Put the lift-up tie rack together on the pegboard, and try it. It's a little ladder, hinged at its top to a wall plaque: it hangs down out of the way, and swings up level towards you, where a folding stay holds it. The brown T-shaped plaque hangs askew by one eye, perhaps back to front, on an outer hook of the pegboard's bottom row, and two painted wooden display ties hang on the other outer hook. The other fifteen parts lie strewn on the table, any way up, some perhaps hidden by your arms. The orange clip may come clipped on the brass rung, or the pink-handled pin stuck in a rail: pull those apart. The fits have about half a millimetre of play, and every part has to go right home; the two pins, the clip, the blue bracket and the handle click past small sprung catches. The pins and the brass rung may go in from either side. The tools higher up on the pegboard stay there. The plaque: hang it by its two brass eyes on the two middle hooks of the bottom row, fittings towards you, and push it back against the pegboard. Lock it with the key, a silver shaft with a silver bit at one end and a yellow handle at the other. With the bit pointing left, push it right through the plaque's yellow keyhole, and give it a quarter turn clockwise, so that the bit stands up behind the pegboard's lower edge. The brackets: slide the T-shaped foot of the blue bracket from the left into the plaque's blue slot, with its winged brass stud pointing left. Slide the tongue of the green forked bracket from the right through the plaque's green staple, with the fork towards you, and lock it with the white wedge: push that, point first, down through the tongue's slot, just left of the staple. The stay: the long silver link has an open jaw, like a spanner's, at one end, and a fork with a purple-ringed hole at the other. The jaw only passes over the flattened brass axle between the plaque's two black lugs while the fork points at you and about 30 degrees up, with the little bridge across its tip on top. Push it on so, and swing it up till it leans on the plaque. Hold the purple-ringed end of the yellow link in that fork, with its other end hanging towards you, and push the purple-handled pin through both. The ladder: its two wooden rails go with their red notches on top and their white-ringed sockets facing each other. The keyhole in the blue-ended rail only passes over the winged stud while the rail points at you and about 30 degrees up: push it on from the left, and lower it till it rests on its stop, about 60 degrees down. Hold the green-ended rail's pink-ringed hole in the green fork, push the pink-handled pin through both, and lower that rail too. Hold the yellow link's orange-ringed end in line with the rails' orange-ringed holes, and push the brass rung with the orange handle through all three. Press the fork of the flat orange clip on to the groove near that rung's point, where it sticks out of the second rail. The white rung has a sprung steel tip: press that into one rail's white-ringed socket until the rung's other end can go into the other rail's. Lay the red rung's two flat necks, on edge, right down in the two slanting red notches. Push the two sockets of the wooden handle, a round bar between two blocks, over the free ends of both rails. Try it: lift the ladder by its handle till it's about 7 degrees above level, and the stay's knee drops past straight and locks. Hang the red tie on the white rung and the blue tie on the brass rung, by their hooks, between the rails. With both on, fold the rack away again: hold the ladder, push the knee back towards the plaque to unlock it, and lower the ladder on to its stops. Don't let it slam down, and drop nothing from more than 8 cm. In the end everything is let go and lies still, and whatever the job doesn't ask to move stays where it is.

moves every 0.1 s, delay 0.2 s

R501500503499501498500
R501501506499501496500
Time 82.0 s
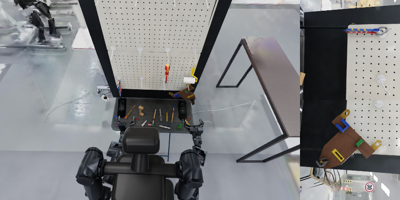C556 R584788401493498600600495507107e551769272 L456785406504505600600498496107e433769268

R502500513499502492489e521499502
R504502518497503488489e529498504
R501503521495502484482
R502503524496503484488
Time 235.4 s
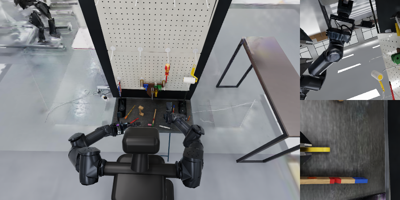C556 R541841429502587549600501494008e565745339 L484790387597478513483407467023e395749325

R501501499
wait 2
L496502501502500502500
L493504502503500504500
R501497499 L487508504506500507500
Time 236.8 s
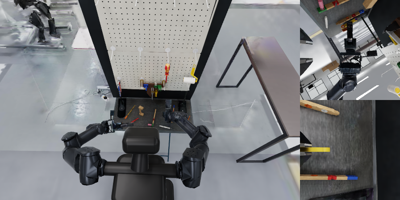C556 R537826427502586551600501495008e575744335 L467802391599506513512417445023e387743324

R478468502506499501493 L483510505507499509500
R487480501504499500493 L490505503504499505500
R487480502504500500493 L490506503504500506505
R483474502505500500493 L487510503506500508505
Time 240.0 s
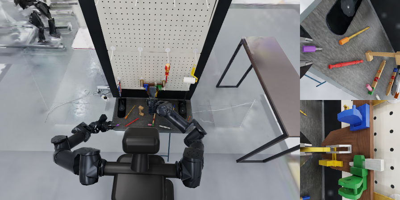C556 R505774435502565576600501496008e567743340 L423831403564564542556499417032e378737317

hold
hold
hold
L502505501
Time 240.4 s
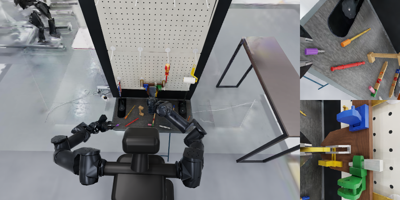C556 R505774435502565576600501496008e567743340 L422831403563565543556501417032e378738317

L504508503
L507512504500498499500
L508513505
L507513504
L504509504500499500500
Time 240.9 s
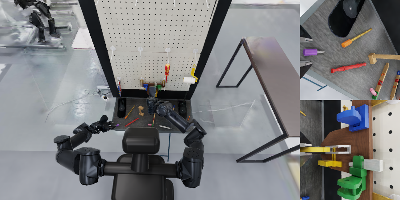C556 R505774435502565576600501496008e567743340 L424835405562564544558500418032e381741318

L503506503
L504505503
L505505504
L505505504
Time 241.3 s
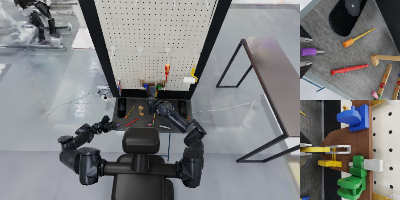C556 R505774435502565576600501496008e567743340 L426839406562564545558500419032e385744320

L503503504
L503501504
L503501504
L502500503
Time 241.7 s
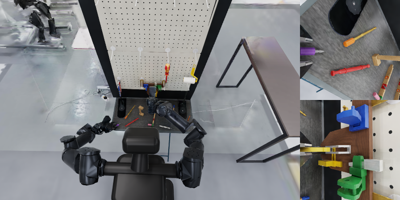C556 R505774435502565576600501496008e567743340 L427841407562564545558500419032e387745321

hold
L500500500500499500468
L500500500500499500468
L500501499500500500479
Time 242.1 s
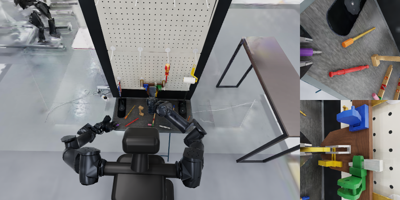C556 R505774435502565576600501496008e567743340 L428840408562564546559501419022e388746321

L499501499500500500488
L499501499499500500488
L500501499499500500488
hold
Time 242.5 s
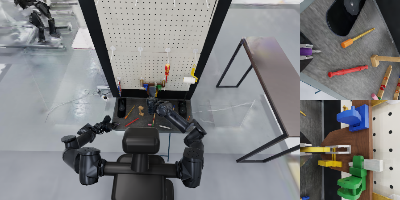C556 R505774435502565576600501496008e567743340 L428840408562564546559501419013e387745321

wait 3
L499496499
L499492498
L500481498
L502473498502500500490
L506469502506501501490
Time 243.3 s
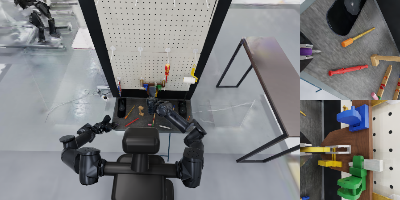C556 R505774435502565576600501496008e567743340 L427838406562565545559500419013e384743320

L510470506509502502490
L516472511513504504490
L519475515516505505490
L523475516518505504490
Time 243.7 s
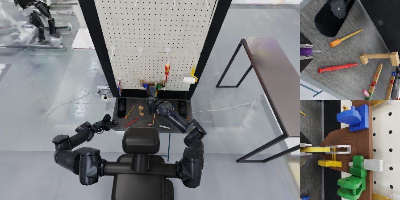C556 R505774435502565576600501496008e567743340 L430827408560562551557513419013e378738318

L522476517518504504490
L524476517518505504490
L524476517518505505490
L523476517518505505490
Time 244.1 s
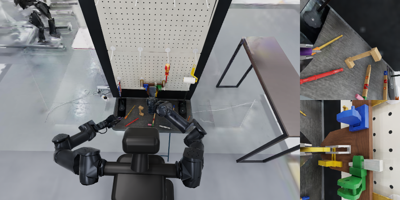C556 R505774435502565576600501496008e567743340 L438818415559552562549538422013e379737319

L524476517518505504490
L523476517518504504490
L522477517518504505490
L522476517518505505490
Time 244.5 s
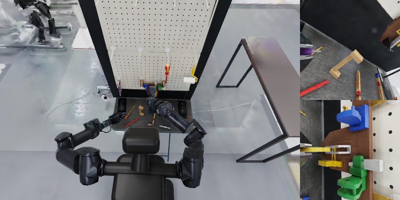C556 R505774435502565576600501496008e567743340 L447809421559539570540561432013e381739321

L522476517518505505490e511507507
L521476517518504505490e512507508
L520476517518504504490
L520477517517504505490
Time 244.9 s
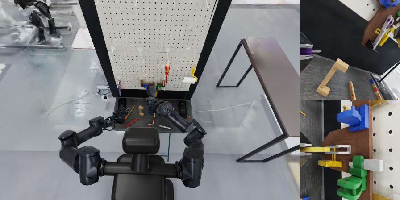C556 R505774435502565576600501496008e567743340 L455801427561527574531578446013e385740324

L521477518517504505490
L522477517518505505490
L521477517518505505490
L520476517518504505490
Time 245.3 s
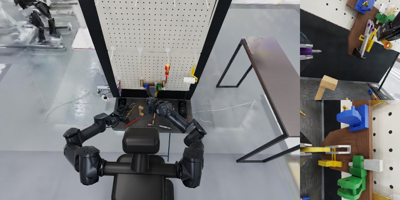C556 R505774435502565576600501496008e567743340 L464791434565510575520593470013e391742330

L521476517518505505490
L521477517517505505490
L521477517517504505490
L521477516518504505490
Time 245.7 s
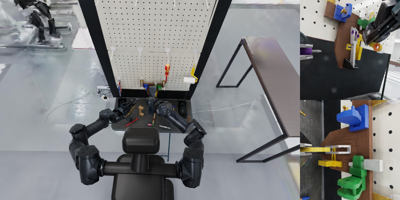C556 R505774435502565576600501496008e567743340 L472782441570496572511599494013e399741337

L521477517518504505490
L520478517517504506490
L520478517517504506490
L518483513513503504490
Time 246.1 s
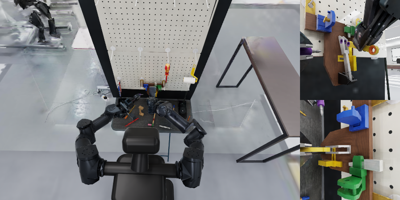C556 R505774435502565576600501496008e567743340 L481774447575484565504598520013e409739344

L516489509507502502490
L513493505505501502490
L508495503503501501490
L507497501
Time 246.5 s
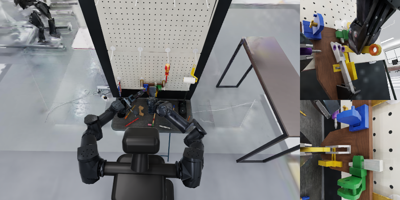C556 R505774435502565576600501496008e567743340 L488769450577479560500594533013e418737349

L507499500
L509499500
L509499500
L507499500
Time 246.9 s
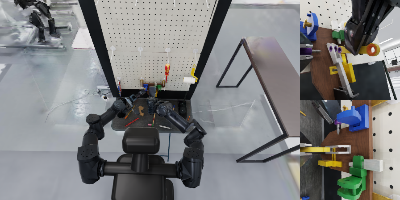C556 R505774435502565576600501496008e567743340 L490768450578478559500594534013e420737350

L506499500
L507499500
L505499500
L502499500
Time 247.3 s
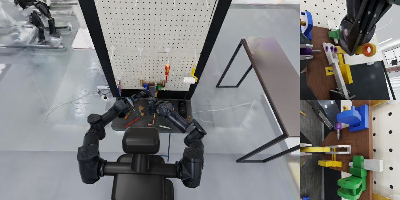C556 R505774435502565576600501496008e567743340 L493768450578478559500594534013e422737350

hold
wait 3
R500499501502501499493 L500498500501502500490
R500499503503501499493 L500497500502503500490
R499499504 L500497501503503500490
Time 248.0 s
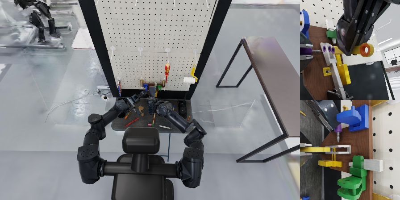C556 R505774436503564577600501496008e567743340 L493768450578478558501594534013e423737350

R499499506502501500493 L501498500502503500490
R500497508
R499497507
R500497505
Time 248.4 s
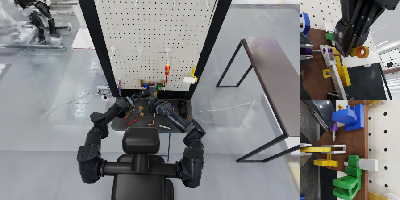C556 R505773438504562578600500495008e566742341 L493767451580477555502593537013e427736352

R500497505
R501497506
R501497505
R501498504
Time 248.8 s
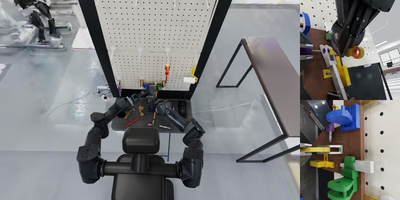C556 R505772440504562578600500495008e565741342 L493767450580477555502593537013e427735352

R500499503
R500499502e502494504
Re503495503
R503499501
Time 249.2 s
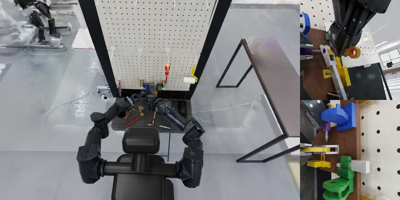C556 R505772441503562578600501495008e565741343 L493767450580477555502593537013e427735352

R502499501
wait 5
L501500500
R501501500499500499493 L502500500500500498490
R500501500499500498493 L503501499
L502502500500499498490
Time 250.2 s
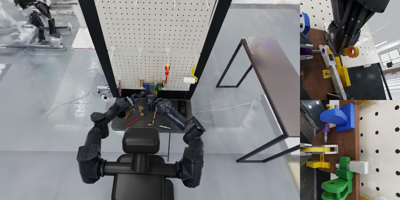C556 R505772441504562578600500495008e565739343 L494767450580475554503593537013e428736352

R497499500 L501501500
L502502500e498502499
L502502500
L503501500e498501499
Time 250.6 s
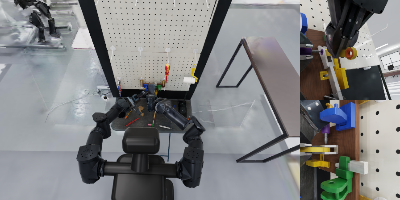C556 R505772441505562578600499495008e565739344 L495767450579474555505593537013e431736352

L504499500e497501499
Re503495502 L504500500
Re504495503 L502500501
R502500501 L502501500
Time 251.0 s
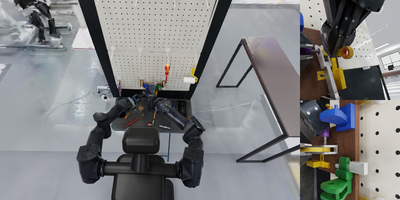C556 R504772441504563578600499495008e565739344 L496767450579474555505593537013e431736352

Le496501499
hold
hold
hold
